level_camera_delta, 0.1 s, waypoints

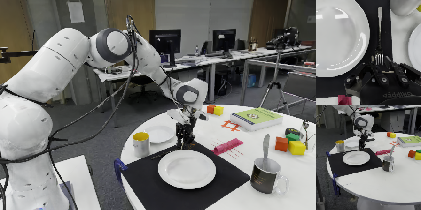R 96 558 843, -29 95 -15, -47 0 88, 36. Camera 577, -1 37 93, 100 4 0

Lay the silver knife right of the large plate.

R500494501501499499500
